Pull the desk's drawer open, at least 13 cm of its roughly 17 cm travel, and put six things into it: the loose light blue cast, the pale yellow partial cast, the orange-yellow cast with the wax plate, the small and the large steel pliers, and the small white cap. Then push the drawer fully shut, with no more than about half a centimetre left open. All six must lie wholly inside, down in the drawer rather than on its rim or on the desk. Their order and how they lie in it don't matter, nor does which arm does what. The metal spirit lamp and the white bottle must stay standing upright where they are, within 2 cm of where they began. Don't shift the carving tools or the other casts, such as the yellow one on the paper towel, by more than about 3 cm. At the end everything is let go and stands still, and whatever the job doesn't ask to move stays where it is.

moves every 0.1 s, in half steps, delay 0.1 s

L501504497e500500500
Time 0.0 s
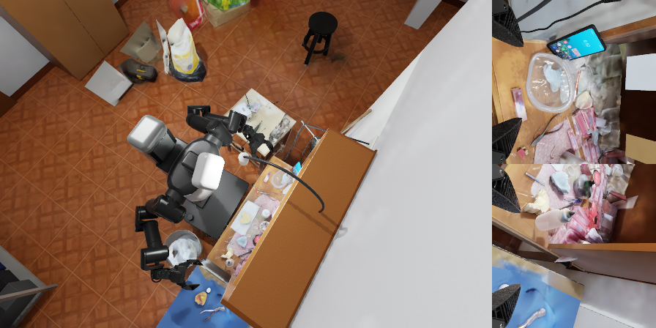C571 R445857208579560488487498401093e366837292 L542857377558559444430501429092e424818434

L500518493501496502500e501500502
L500538486499494503500e503500501
L492558474499494506500e503500501
L481576465501490509500e504502502
L469586454502490511500e504500502
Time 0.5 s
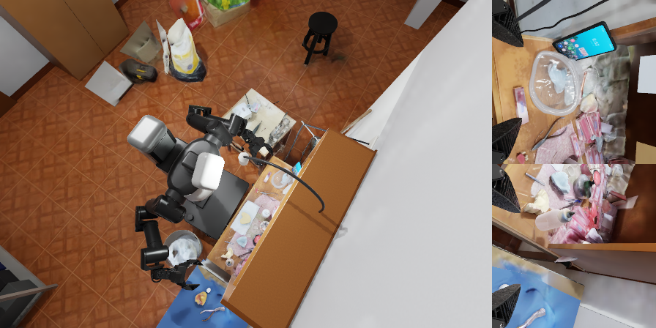C571 R445857208579560488487498401093e366837292 L542866375560561448434500425092e424818434

L454594447502492513500e502500503
L437598443505492514500e502498503
L422594442507494514500e499496503
L408586439506496515500e497494502
L405572446506498513500e497494502
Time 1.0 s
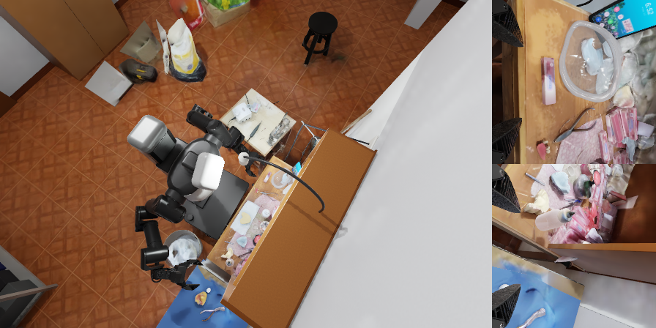C571 R445857208579560488487498401093e366837292 L529889363559569457442499419092e425818434

L405560453508498512500e495492503
L415546461507500510500e497494502
L433532468503502508500e498496501
L456518482e499496503
L481508494e501498502
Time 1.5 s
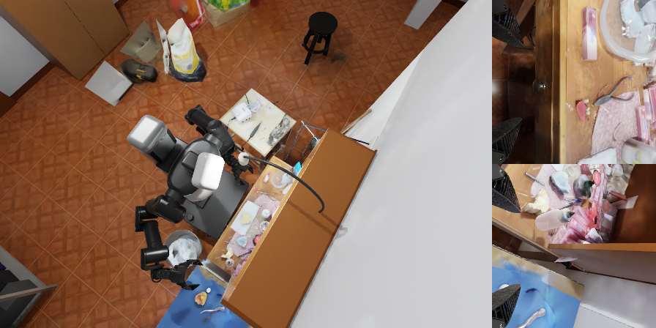C571 R445857208579560488487498401093e366837292 L510901354554575462443500418092e424816435

L494502499
hold
hold
hold
L516518492503500501460
L532536483503500501460
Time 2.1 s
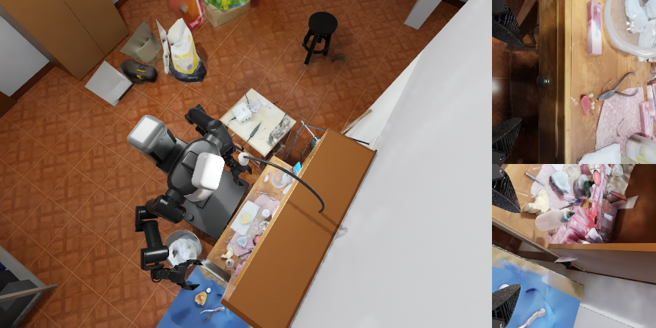C571 R445857208579560488487498401093e366837292 L509902354553576463443500418090e424817435

L540536477499498498460
L534534479497498499472e547542497
L525528480498500501486e548534506
L524520486502502499494
L512510489500500500465
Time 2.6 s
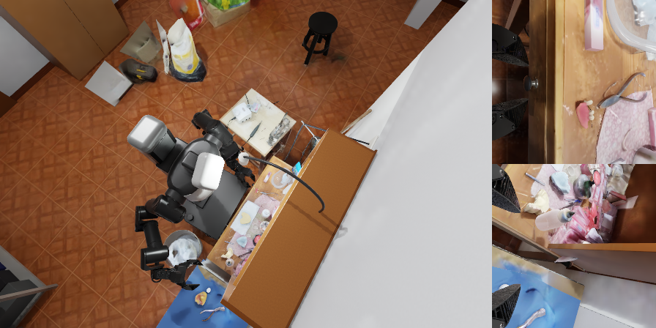C571 R445857208579560488487498401093e366837292 L516910349553576463443500418044e433826432

L504504495500500500467
L502502499500500500475e515500512
L503502501500500500488e515500512
L503502501500500500488
L503500501500500500488
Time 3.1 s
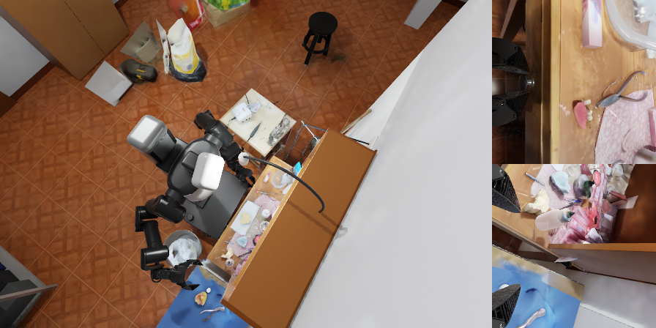C571 R445857208579560488487498401093e366837292 L517911348553576463443500418023e435827433

L482500512
L462502526
L435502544
L422502553
L414502558e474416544
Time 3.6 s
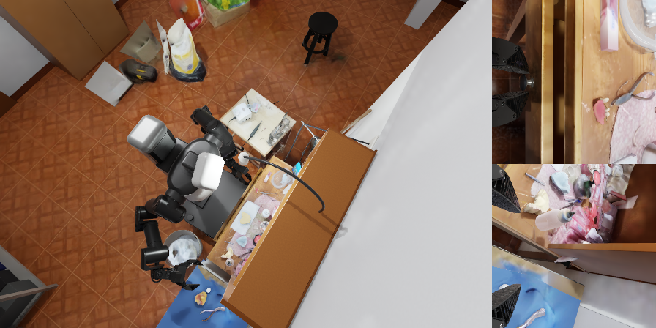C571 R445857208579560488487498401093e366837292 L509911354554576462443499418023e431819438

L412502560e478418539
L412502560
L414502558
L429502548
L442502539
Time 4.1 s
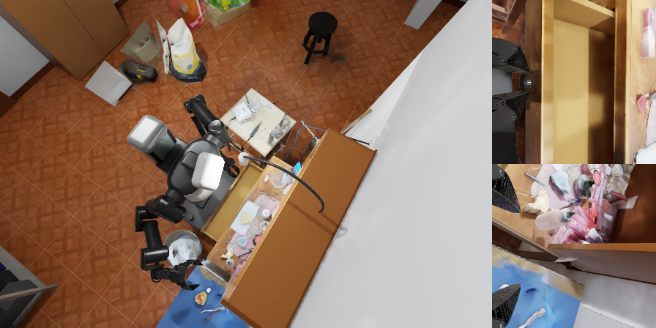C571 R445857208579560488487498401093e366837292 L488911368554576462443499418023e425801445

L469502521502500499520
L490504510502500499520
L500502500500500500516
L502500499500500500507
hold
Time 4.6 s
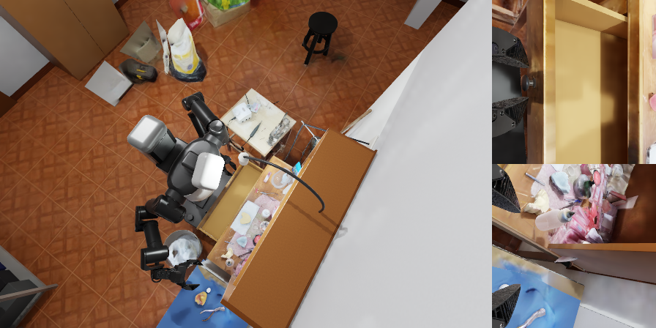C571 R445857208579560488487498401093e366837292 L482911372554576463443500418041e424795446

hold
hold
L491480508
L481462518498500501500
L489456534493504507500
L505456543487506513500
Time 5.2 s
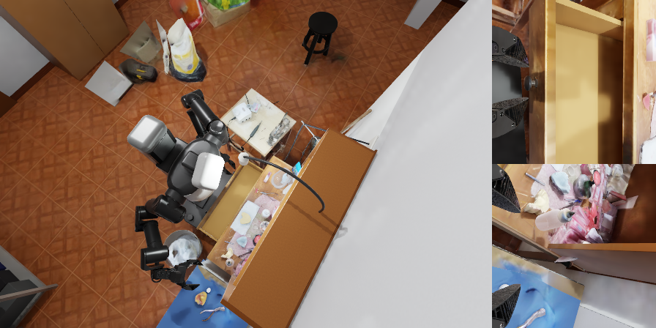C571 R445857208579560488487498401093e366837292 L480907374553576461443498418042e425789448

L522450557484508516500
L528444566481510518500
L538440566481510518505
L542440561481510518505
L554446529490506517505
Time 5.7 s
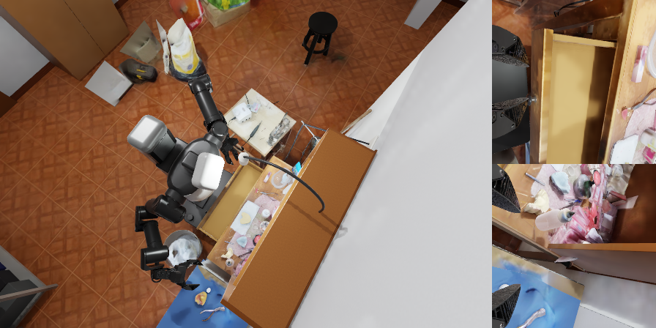C571 R445857208579560488487498401093e366837292 L486893387537574444441472424044e440770458

L564452502497500517500
L569456453503498515500
L570466436512496514500
L563468418511498509505
L559476419512498507505
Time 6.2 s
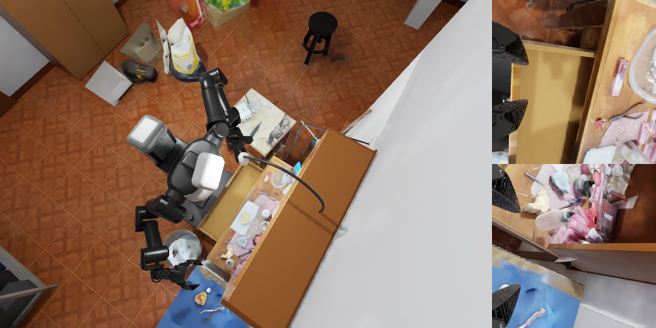C571 R445857208579560488487498401093e366837292 L501884382526582448451465420048e457764461

L553484421513498505505
L549486423514500503500
L546486422514500503500
L545488421515498504500
L547490420515498504500
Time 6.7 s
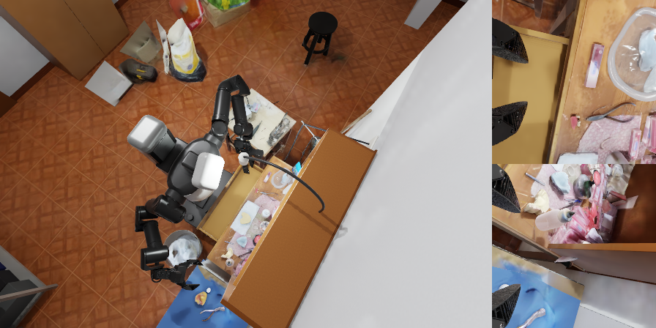C571 R445857208579560488487498401093e366837292 L513881365522590463458475413053e486779460

L545494421515500504500
L549494419518500505505
L554492415521500505505
L559490409522500504500
L562490407521498503500
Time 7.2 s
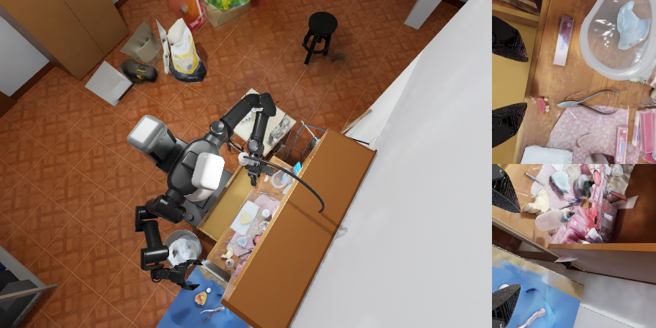C571 R445857208579560488487498401093e366837292 L523880346516597481463488408057e525783437

L556488416517498503500
L550488427514498503500
L532492459507500500500
L513496484
hold
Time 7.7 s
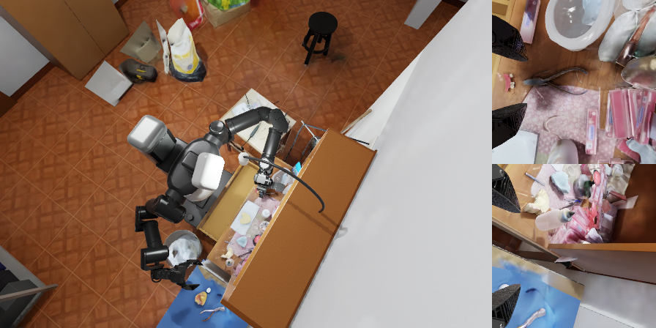C571 R445857208579560488487498401093e366837292 L534878330513599493464498407058e540779411

hold
L506520498503498501484
L511542498504496499484
L508552497502496499484
L503552501500498500491
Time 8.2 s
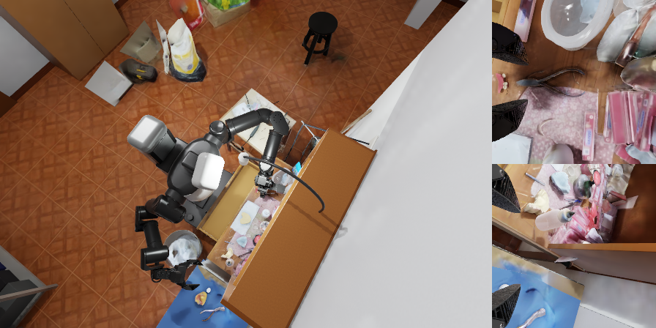C571 R445857208579560488487498401093e366837292 L535883330514599495466500406045e541781409

L501542502
L503536501
L503528498
L503524501
L500514500
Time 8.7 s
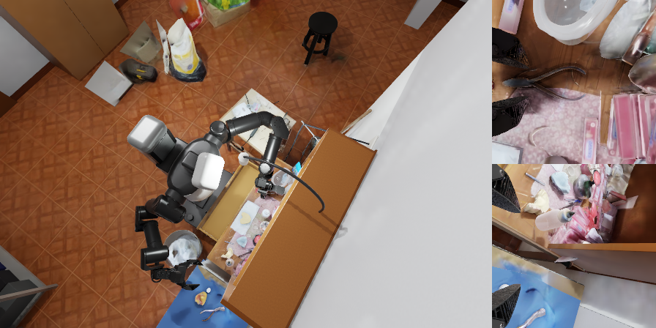C571 R445857208579560488487498401093e366837292 L536892330514599495466500406039e541784406

L500506500
L501502497500500500462
L502502499500500500462
L499502498500500500472
L497502499501500502489
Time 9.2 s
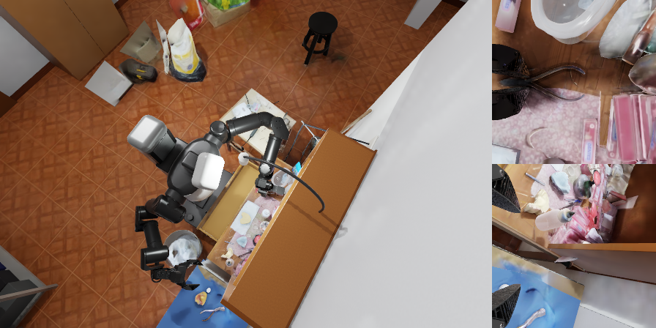C571 R445857208579560488487498401093e366837292 L537893329514599495466500406013e542785405

L498502501501500502489
L498502501500500500489
hold
hold
hold
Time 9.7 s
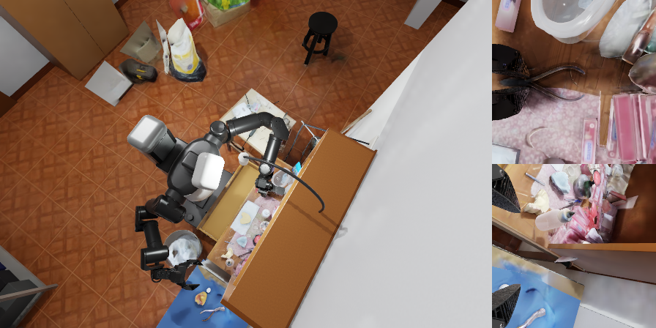C571 R445857208579560488487498401093e366837292 L537893329514599495466500406013e542785405

hold
hold
hold
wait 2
L495476503
L492452503
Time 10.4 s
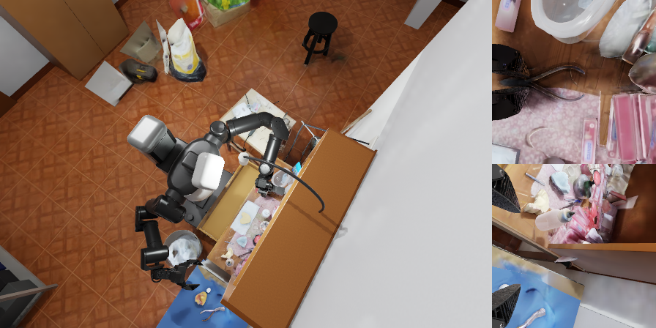C571 R445857208579560488487498401093e366837292 L536893330513599496466500406013e542784406

L496424498
L499410496
L501442494
L505476494
L504494499
